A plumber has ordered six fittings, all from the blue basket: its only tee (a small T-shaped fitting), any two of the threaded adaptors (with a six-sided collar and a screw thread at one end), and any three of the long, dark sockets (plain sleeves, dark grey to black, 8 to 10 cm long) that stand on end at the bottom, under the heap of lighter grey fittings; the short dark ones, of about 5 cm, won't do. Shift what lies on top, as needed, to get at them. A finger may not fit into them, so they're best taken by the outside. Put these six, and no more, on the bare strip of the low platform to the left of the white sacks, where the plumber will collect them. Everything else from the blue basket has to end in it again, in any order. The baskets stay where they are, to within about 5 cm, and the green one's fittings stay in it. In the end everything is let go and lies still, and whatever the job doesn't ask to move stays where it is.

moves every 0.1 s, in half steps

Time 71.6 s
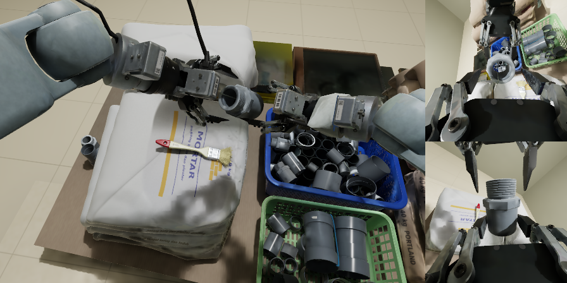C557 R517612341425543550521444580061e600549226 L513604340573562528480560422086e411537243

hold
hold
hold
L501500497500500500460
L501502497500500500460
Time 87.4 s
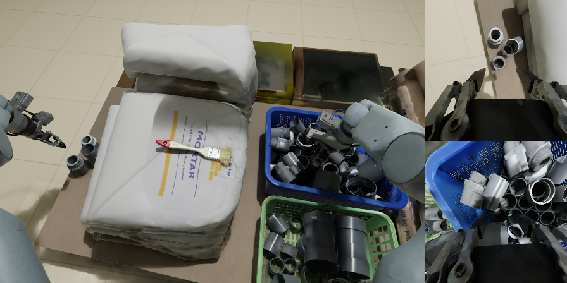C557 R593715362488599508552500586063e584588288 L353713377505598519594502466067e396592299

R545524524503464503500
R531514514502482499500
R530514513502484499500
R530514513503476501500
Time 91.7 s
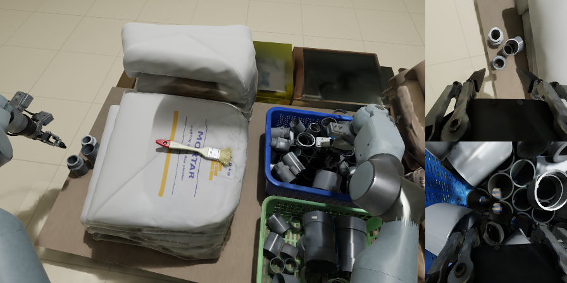C557 R607731369485599505514497599063e586622293 L353713377505598519594502466067e396592299

R494516502
R496518501
R498512501
R501508502
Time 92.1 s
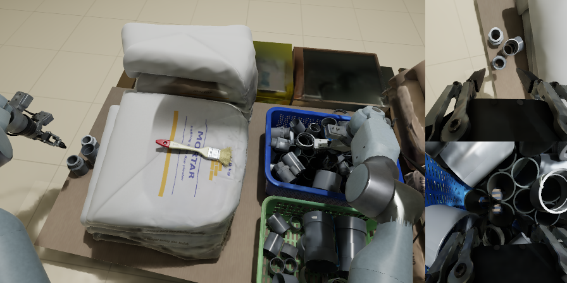C557 R606734369484599504514498599063e586625293 L353713377505598519594502466067e396592299

R499508503
R497510499
R497510499
R499510498
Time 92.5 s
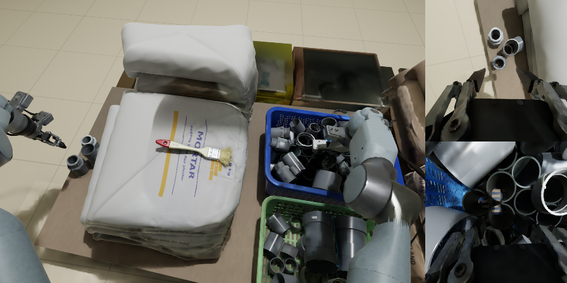C557 R605736370484599505514498599063e585626293 L353713377505598519594502466067e396592299

R501508497500498500460
R500504500500498500460
R500502500500500500460
R500502500502500499460
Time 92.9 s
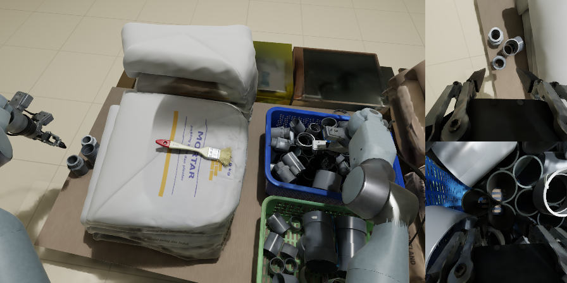C557 R605736370484599505513497599058e585627293 L353713377505598519594502466067e396592299

R502502499502500499460
hold
hold
hold
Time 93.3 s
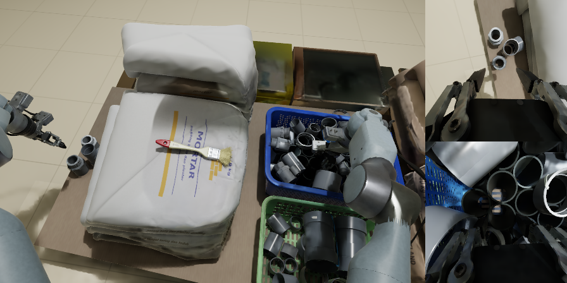C557 R605737369485599505513497599058e585625293 L353713377505598519594502466067e396592299

R500462500 L500474500
R500422500 L500446500
R505394502 L503432503501500497519
R505394502 L506434500501500497519
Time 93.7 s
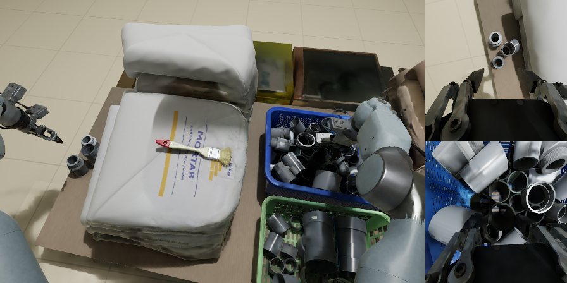C557 R605722370484599505513497599058e586612293 L353702377505598519594501466078e397586297

R505400496 L517436494503502490512
R506400498 L531436493505504485500
R506398498 L545438488508504482500
R504398499 L560440485507506478500
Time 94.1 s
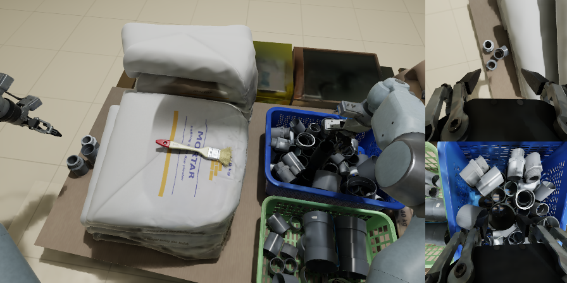C557 R604702370484599505513497599058e587598290 L362689376516596522593493463086e396577292

R501398497501504502490 L576442481508508474500e498454465
R499400496499506504490 L582444481510510475500
R480404492503512514490 L585444476508510476500
R465408491504518524490 L589444476508510474500
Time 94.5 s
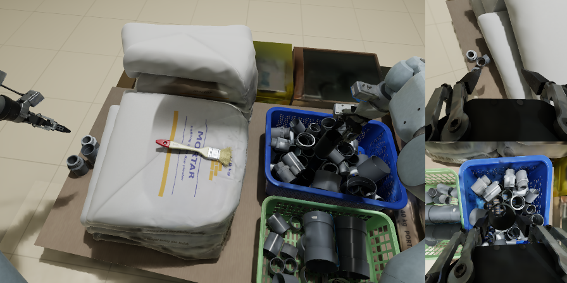C557 R602685369479598506518498598058e588588286 L376678373533591526588481457086e395569285

R459422481504522528490 L588444479509510473500
R455436480504524528490 L590442478509510473500
R449440476503524531490 L590442478509510473500
R447442477503522531490 L591442480510512475500
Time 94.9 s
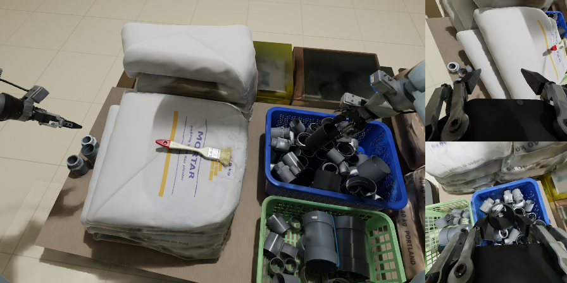C557 R592670365458590515537502593058e596577275 L397665368553580529579467448086e393562276

R449442476503522531490 L591442480510514475500
R449442476503524531490 L592442479510514475500e476490456
R449440476501522532490 L591442480510514475500e470494453
R444440474499520532490 L592440479512516474500
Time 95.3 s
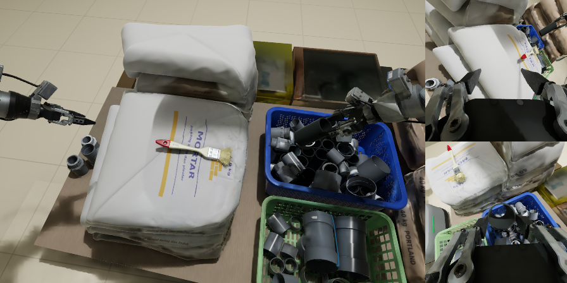C557 R583660361444579523549510586058e602571265 L413654364566569528568460439086e390560269

R444438475499520532490 L592438479513516476500
R444438474497520533490e538488433 L592440479512516479500
R441438472495518534490e537494438 L592440478512518479500
R437434472496514536490 L592440478511518477500e468514471
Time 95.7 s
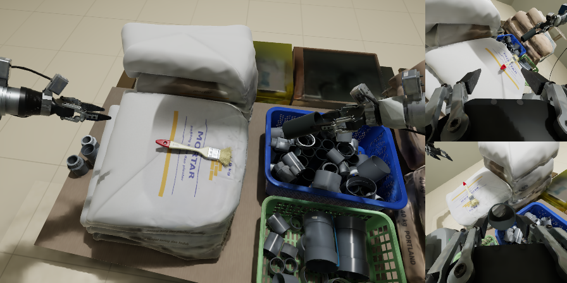C557 R571646357429562532558527576058e609569252 L433640360580554524552456427086e387559263

R439434471493512534490 L590440478511516477500e462520471
R441436472491512535490 L592436479513516476500
R439436473493512534490 L594436477513518478500
R439436471491512533490 L591440476514520480500
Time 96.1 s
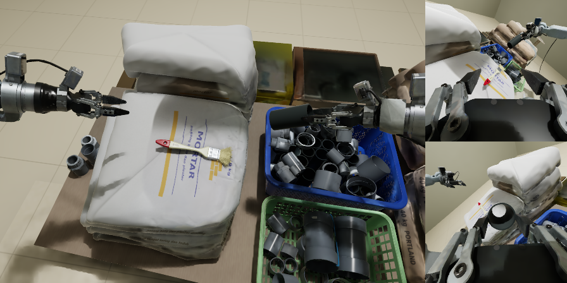C557 R559633353418544537556547568058e614569243 L451627356590539518536456418086e383562260

R435434468489510534490 L589440476514520480500e481522500
R435432468491508535490 L589442476514520480500e479526506
R433432467489504534490 L589442476515520482500
R432432465487500534490 L592442478515520482500
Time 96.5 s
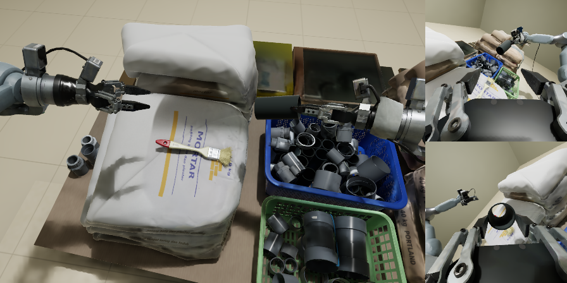C557 R549620349413528540548564561058e617570236 L467616352596527510520461410086e381565261

R430428466487496534490 L591442476513522483500
R432432465486494533490 L589444474514522484500e503518531
R431430468486492531490 L589442476515520484500e503520533
R432430465486490533490e492488503 L588438479515520482500
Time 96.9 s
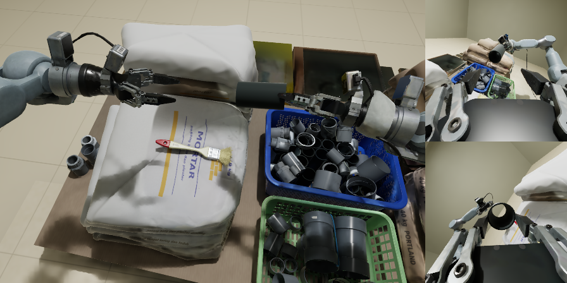C557 R535603343406505535525581553058e618570234 L487602346599513496500470405086e383567269

R430432466486490533490 L587442477514522484500
R430436466484490531490 L585444478515520484500
R455464476491492516490 L549468489509512490500e510512528
R479496484 L516492496e495514510
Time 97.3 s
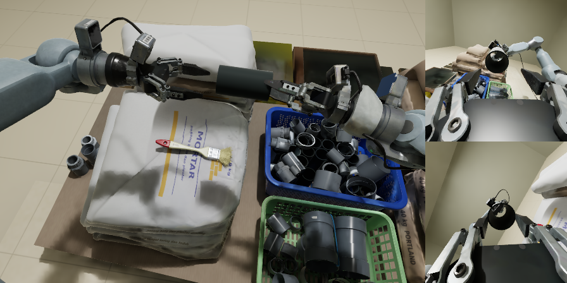C557 R525592339405491531507588548058e617569235 L500594342599506485487478403086e388567275

R495504493 L498496505
R495502493
R495502493
R495502493
R496502495
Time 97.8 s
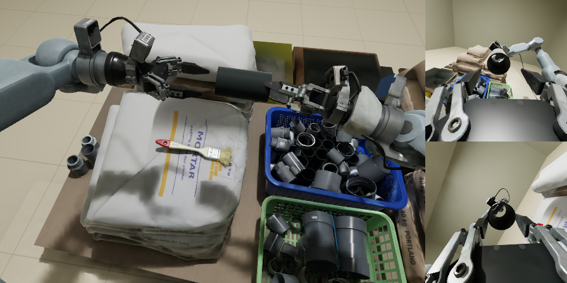C557 R525593338405492530507588548058e616569235 L500594342599506485487478403086e387568276

hold
hold
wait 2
L525498498499500498500e508498505
L569498496500498494500e526492520
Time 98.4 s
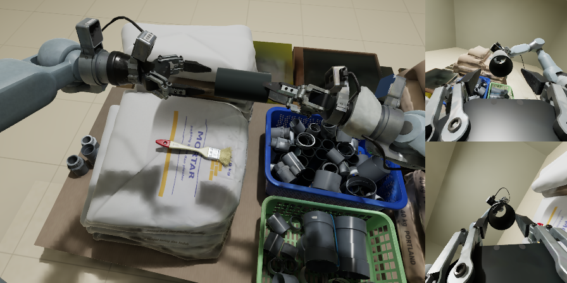C557 R525593338405492530508588548058e616569235 L503593344599504487488478403086e388568277

L583500487500502494500e532490525
L547506483e518494515
L511502494
hold
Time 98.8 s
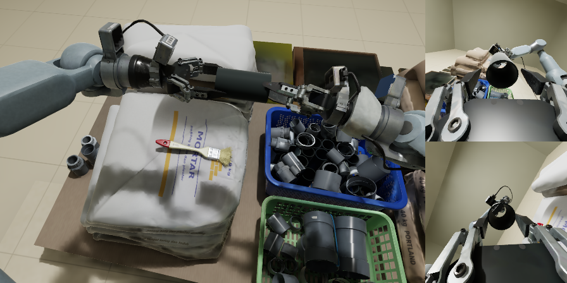C557 R525593338405492530508588548058e616569235 L512593342599502486487478403086e392567280

hold
hold
L500500500500500500460
L500500500500500500460
L499500498500500500460
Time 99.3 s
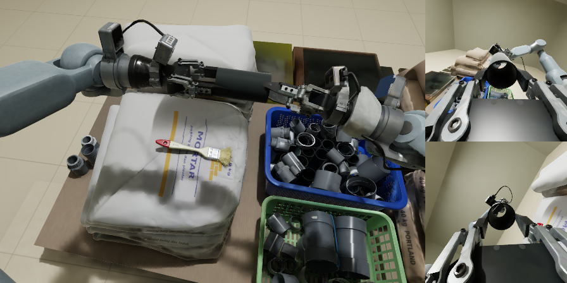C557 R525593338405492530508588548058e616569235 L512593342599502486487478403057e392567280

L500502500500500500460
L500502500500500500460
L500500500500500500460
R500500500500500500538
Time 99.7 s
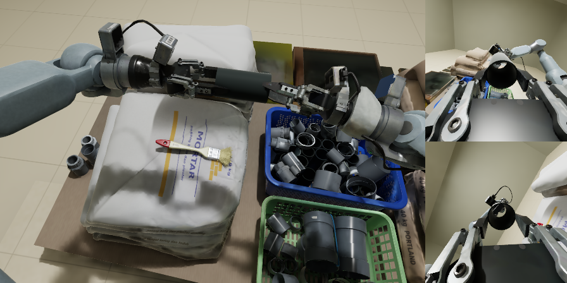C557 R525593338405492530508588548058e616569235 L512593342599502486487478403057e392567279

R500500500500500500538
R500500500500500500533
R500500500500500500515
hold
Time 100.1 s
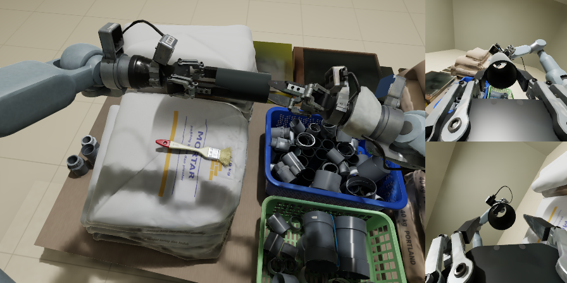C557 R525593338405492530508588548094e616569235 L512593342599502486487478403057e392567279

hold
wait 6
L495510504501498504490e499498498
L478534516505496513490e502492493
L449566535511492526490e506482487
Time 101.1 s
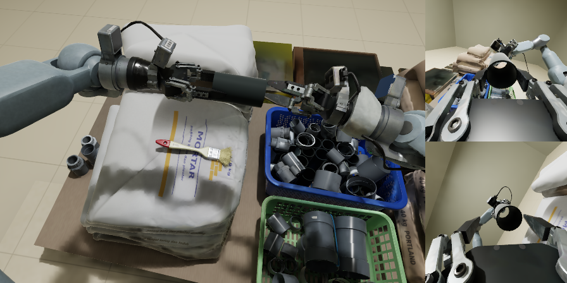C557 R525593338405492530508588548094e616569235 L509599344599509487490480403057e392566278

L414592556517486541490e508474480
L374610569521482552490e509468471
L332612576522480560490e512464468
L287608575520478567490e512462464
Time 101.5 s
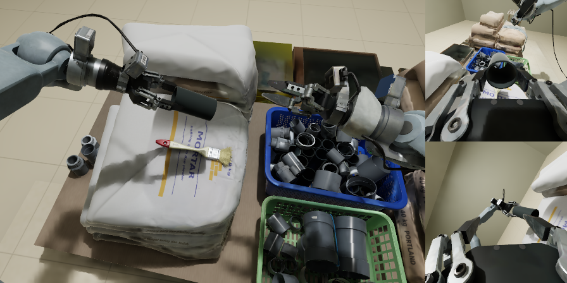C557 R525593338405492530508588548094e616569235 L480625357587549502506494400057e394559273

L245592564518476572490e513462459
L210568545514474574490e513462455
L190536520509472573490e515462454
L185506492505470573490e513466453
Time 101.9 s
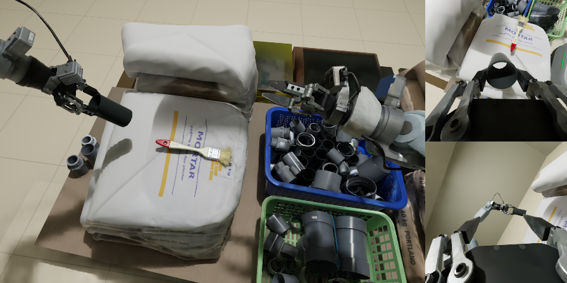C557 R525593338405492530508588548094e616569235 L419640363547586519522509403057e397552264

L199478466500472566490e512470455
L232460446499474556490e511476460
L278454438498476547490e510480462
L337456444498480535490e507484472
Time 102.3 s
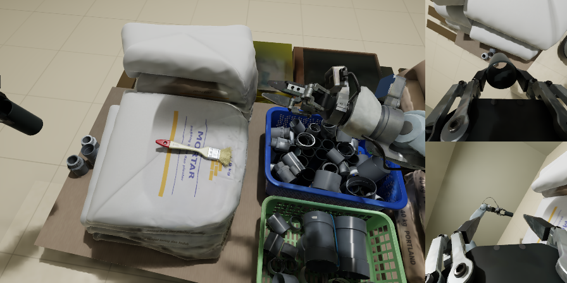C557 R525593338405492530508588548094e616569235 L370636353510597521532517407057e399547257

L406468464499488520490e505492483
L461484486498494507490e502496493
L491494499
L498496501
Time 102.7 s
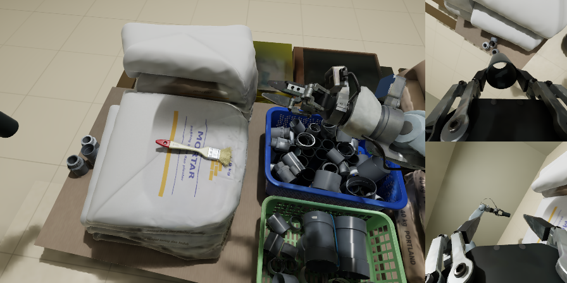C557 R525593338405492530508588548094e616569235 L358632349501598521535519408057e399546255

hold
hold
L503510509e499502504
L511538530499494498490e499510528
L522582554498486494490e500524559
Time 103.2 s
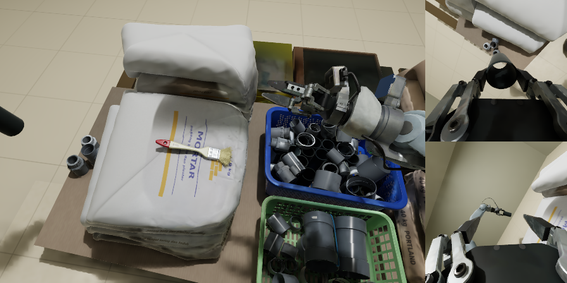C557 R525593338405492530508588548094e616569235 L360637353501598521539519410057e399548260

L528624564493480492490e500540583
L526658561489474493490e499558598
L520684550486470497490e499572603
L515700529482468498490e498584601
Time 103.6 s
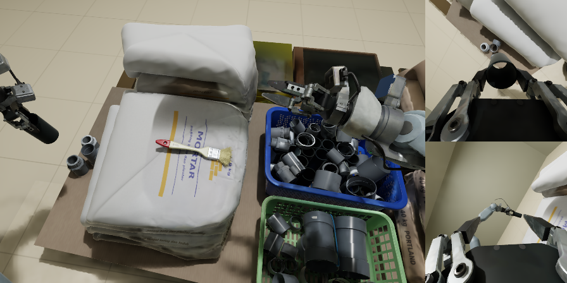C557 R525593338405492530508588548094e616569235 L365669366502599515558511419057e399560278

L506704504480466499490e497592591
L497692480481468500490e496590576
L490666465482472504490e496580559
L489626464483478506490e495566540
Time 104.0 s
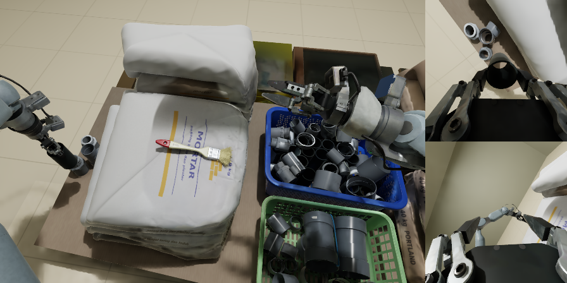C557 R525593338405492530508588548094e616569235 L364702363499600504574503432057e398575292

L495574474489488504490e495542523
L499528492e499516509
L499504503
L498498505
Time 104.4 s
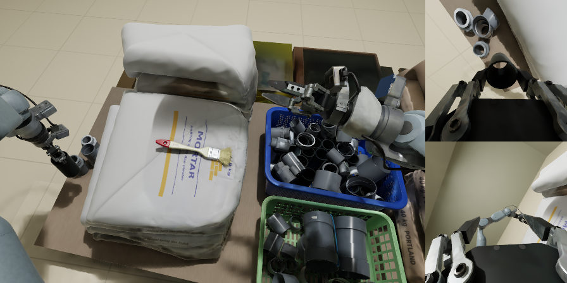C557 R525593338405492530508588548094e616569235 L364712359498600499577501436057e397581295

L499500503
hold
hold
R507510508501502497500e499500503
R525540534503508490500e493498517
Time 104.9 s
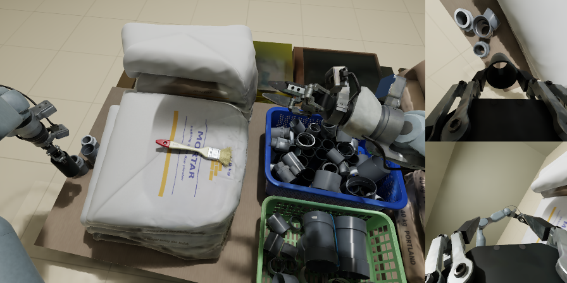C557 R526595339405493531510587548094e616569236 L364712359497600499577501436057e397581295

R550582569505514479500e486498537
R576624594509518465500e478500557
R600658606512520455500e473504572
R618686604515516446500e465512587
